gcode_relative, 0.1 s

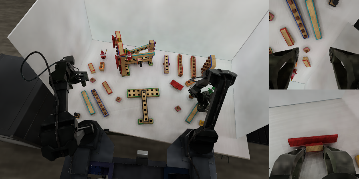R 245 -441 24, -32 -68 -67, -92 40 3, 32. L 225 361 258, 16 5 -99, -30 95 0, 55. Camera -197 31 996, 50 3 -87, 7 -100 1

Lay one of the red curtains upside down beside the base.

T1 G91 G1 X0.7 Y0.4 Z13.4 A0.0 B0.0 C0.0 S0.0
T2 G91 G1 X-0.1 Y-0.4 Z-0.4
